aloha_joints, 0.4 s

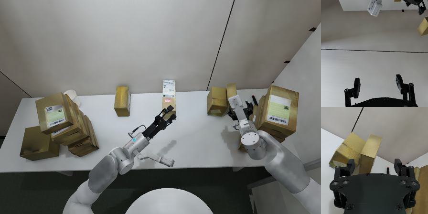R joints 78 76 -72 -122 87 50 -42, 530 -324 285, 88 -11 -46, 16 -84 51, 70. L joints -29 33 29 -131 38 11 -31, 435 -9 406, 67 -73 16, 6 -16 -99, 70. Camera 105 -3 1030, 50 5 -87, 2 -100 -4
[-0.504, 0.568, 0.499, -2.289, 0.659, 0.189, -0.538, 0.99, 1.367, 1.325, -1.254, -2.125, 1.514, 0.877, -0.724, 0.99]

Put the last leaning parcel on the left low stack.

[-0.504, 0.568, 0.499, -2.289, 0.659, 0.189, -0.538, 1.00, 1.309, 1.132, -1.271, -1.962, 1.710, 0.793, -1.008, 1.00]
